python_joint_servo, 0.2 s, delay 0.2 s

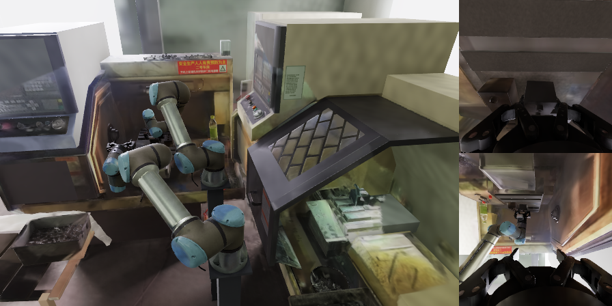R joints 214 -20 57 -217 -125 1, -508 499 514, 1 100 0, -100 1 0, 88. L joints 205 -41 91 -169 -103 22, -393 959 298, 0 51 -86, -100 0 0, 65. Camera -108 -1063 1223, 13 88 -47, 99 -14 0
right.servo_j([3.743, -0.345, 0.989, -3.793, -2.186, 0.009])
right.gripper.move(0.088)
left.servo_j([3.573, -0.712, 1.591, -2.945, -1.794, 0.384])
left.gripper.move(0.065)

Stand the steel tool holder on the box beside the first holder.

left.servo_j([3.578, -0.689, 1.607, -3.011, -1.804, 0.384])
left.gripper.move(0.025)
